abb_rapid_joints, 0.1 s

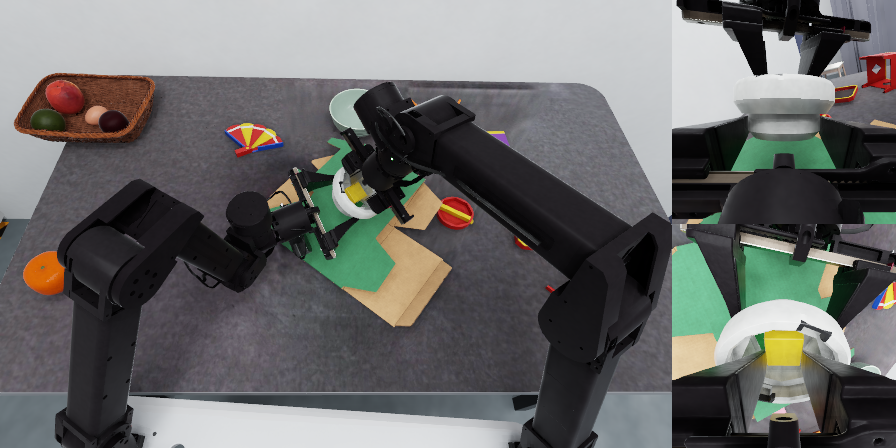R joints 31 114 104 -56 -3 85, 397 -42 158, 29 27 -92, 72 57 40, 30. L joints -28 125 51 79 34 -162, 395 -28 141, 44 -90 6, -84 -43 -33, 72. Camera -18 5 717, 53 -1 -85, 2 -100 3
T_ROB_R: MoveAbsJ [31.2,113.7,104.1,-56.2,-2.7,84.5], vmax, fine, tool0;
T_ROB_R: g_MoveTo 30.1;
T_ROB_L: MoveAbsJ [-27.9,125.0,51.3,78.9,34.4,-162.2], vmax, fine, tool0;
T_ROB_L: g_MoveTo 72.0;

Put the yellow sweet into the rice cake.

T_ROB_R: MoveAbsJ [31.5,114.0,103.8,-55.8,-2.2,84.7], vmax, fine, tool0;
T_ROB_R: g_MoveTo 44.3;
T_ROB_L: MoveAbsJ [-27.9,125.0,51.3,78.9,34.3,-162.2], vmax, fine, tool0;
T_ROB_L: g_MoveTo 30.7;
